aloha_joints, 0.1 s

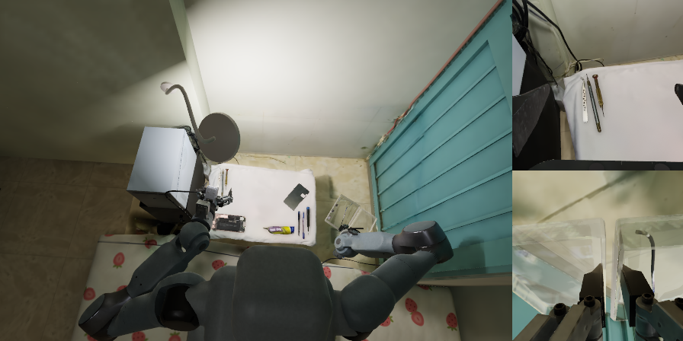R joints 2 39 -109 92 -44 -38 -33, 360 -421 142, 46 -30 -83, 53 85 -1, 14. L joints 85 -38 -19 -138 -60 33 -40, 425 209 472, 82 -12 -56, -16 -99 -2, 101. Camera 35 45 1596, 38 1 -92, 6 -100 1
[1.477, -0.669, -0.336, -2.411, -1.045, 0.582, -0.697, 1.00, 0.027, 0.675, -1.911, 1.603, -0.760, -0.662, -0.573, 0.14]

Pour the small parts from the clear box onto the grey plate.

[1.477, -0.669, -0.336, -2.411, -1.045, 0.582, -0.697, 1.00, 0.072, 0.625, -1.673, 1.732, -0.650, -0.673, -0.835, 0.00]
